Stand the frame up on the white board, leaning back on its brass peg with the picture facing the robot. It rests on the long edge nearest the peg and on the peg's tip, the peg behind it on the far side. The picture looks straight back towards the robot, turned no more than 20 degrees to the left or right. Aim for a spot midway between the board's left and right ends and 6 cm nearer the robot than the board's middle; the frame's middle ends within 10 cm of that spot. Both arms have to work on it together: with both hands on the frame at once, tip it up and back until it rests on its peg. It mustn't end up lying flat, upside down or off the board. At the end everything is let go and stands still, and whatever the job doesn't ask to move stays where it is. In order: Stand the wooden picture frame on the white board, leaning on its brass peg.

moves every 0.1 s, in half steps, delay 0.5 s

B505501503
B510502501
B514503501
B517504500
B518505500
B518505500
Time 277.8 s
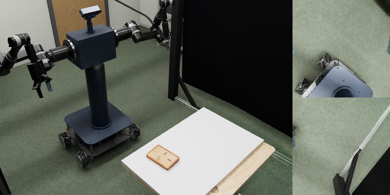C533 R349736610521595479477484404086 L541736777518595475489477403086 E500537

B518505500
B518505500
B518504500
B518504500
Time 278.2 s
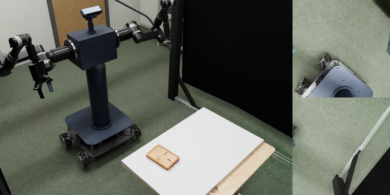C533 R352736608521595479477484404086 L544736775518595475489477403086 E500537

B518504500
B518505500
B518505500
B518505500
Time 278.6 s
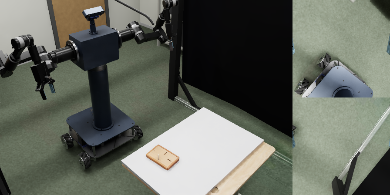C533 R356736605521595479477484404086 L548736772518595475489477403086 E500537

B518505500
B518505500
B518505501
B518504500
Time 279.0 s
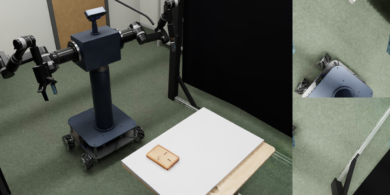C533 R360736602521595479477484404086 L552736769518595475489477403086 E500537

B518504500
B518504500
B518505500
B518505500
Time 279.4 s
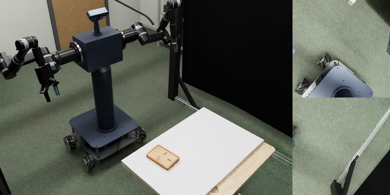C533 R364736599521595479477484404086 L556736767518595475489477403086 E500537

B518505500
B518505500
B518505500
B517505500
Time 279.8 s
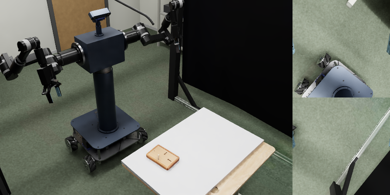C533 R368736596521595479477484404086 L559736764518595475489477403086 E500537

B517504500
B518504500
B518504500
B518505500
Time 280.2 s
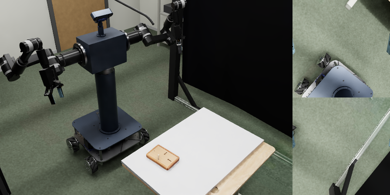C533 R372736593521595479477484404086 L564736761518595475489477403086 E500537

B518505500
B518505500
B518505500
B518505500
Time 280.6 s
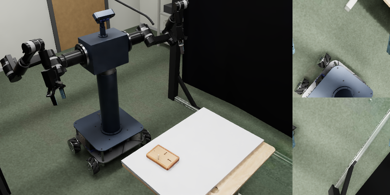C533 R376736591521595479477484404086 L567736758518595475489477403086 E500537

B518504500
B518504500
B518504500
B518505500
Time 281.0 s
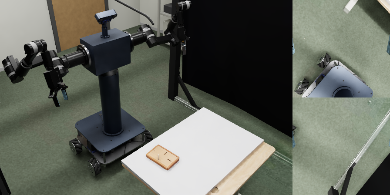C533 R380736588521595479477484404086 L571736755518595475489477403086 E500537

B518505500
B518505500
B518505500
B518505500
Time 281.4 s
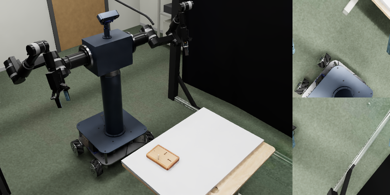C533 R384736585521595479477484404086 L575736752518595475489477403086 E500537

B518505500
B518504500
B518504500
B518504500
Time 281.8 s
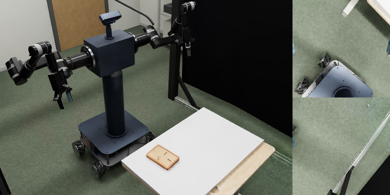C533 R388736582521595479477484404086 L579736750518595475489477403086 E500537

B518505500
B518505500
B518505500
B518505500
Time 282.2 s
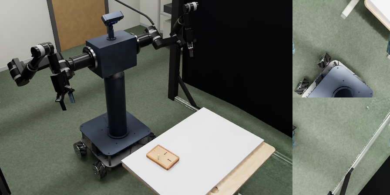C533 R392736579521595479477484404086 L583736747518595475489477403086 E500537

B518505500
B518504500
B518504500
B518504500
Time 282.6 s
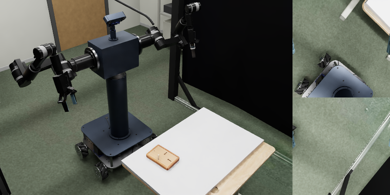C533 R396736576521595479477484404086 L587736744518595475489477403086 E500537

B517505500
B517505500
B517505500
B518505500
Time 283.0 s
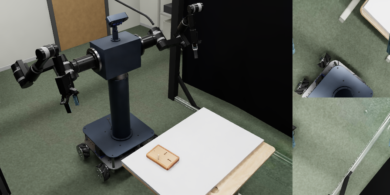C533 R400736574521595479477484404086 L591736741518595475489477403086 E500537

B518505501
B518504500
B518504500
B518504500
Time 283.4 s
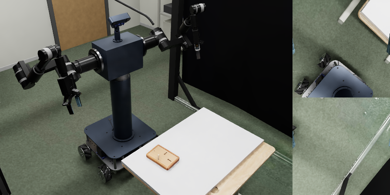C533 R404736571521595479477484404086 L595736738518595475489477403086 E500537

B518505500
B518505500
B518505500
B518505500
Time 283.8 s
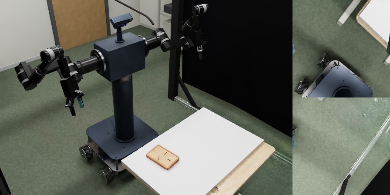C533 R407736568521595479477484404086 L599736735518595475489477403086 E500537

B518505500
B518505500
B518504500
B518504500
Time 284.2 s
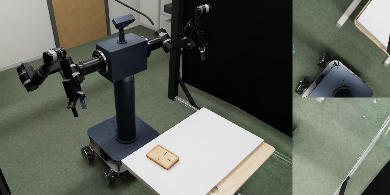C533 R411736565521595479477484404086 L603736733518595475489477403086 E500537

B518504500
B518505500
B518505500
B518505500
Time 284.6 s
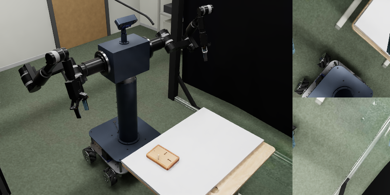C533 R415736562521595479477484404086 L607736730518595475489477403086 E500537

B518505500
B518505500
B518504500
B518504500
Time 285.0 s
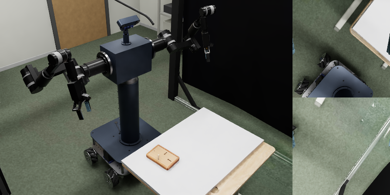C533 R419736559521595479477484404086 L611736727518595475489477403086 E500537

B518504500
B518505500
B518505500
B518505500
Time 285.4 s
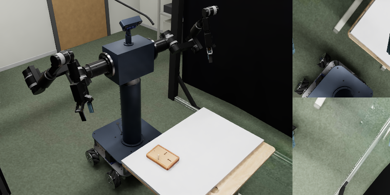C533 R423736557521595479477484404086 L615736724518595475489477403086 E500537

B518505500
B518505500
B518504500
B518504500
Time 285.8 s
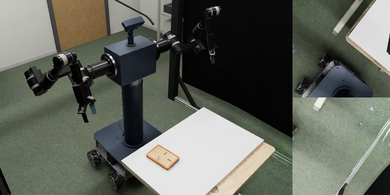C533 R427736554521595479477484404086 L619736721518595475489477403086 E500537

B518504500
B518505500
B513504500
B508503500
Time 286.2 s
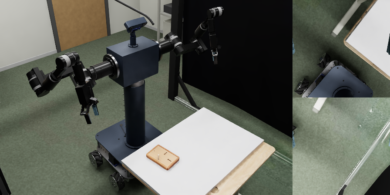C533 R431736551521595479477484404086 L623736718518595475489477403086 E500537

hold
hold
hold
hold
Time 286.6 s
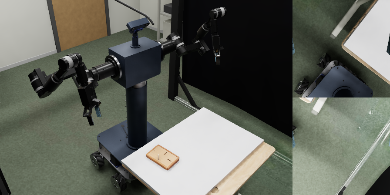C533 R435736548521595479477484404086 L627736716518595475489477403086 E500537

R501500498
R504500495499504502500
R508500491499510502500
R513502488499512504500
R519502485498516506500
R524502481496520505500
R530504481493520505500
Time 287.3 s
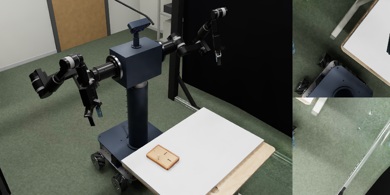C533 R436736547521596479476484404086 L628736715518595475489477403086 E500537

R534506479492522506500
R541506477492524503500
R547508480490526502500
R553512482490526502500
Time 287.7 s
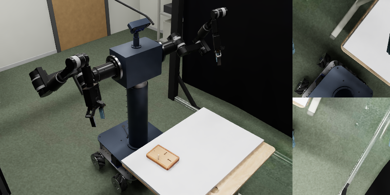C533 R440737545515596475466482408086 L628736715518595475489477403086 E500537

R561514485489524501500
R569518488486524498500
R572520494486524495500
R575524499487522494500
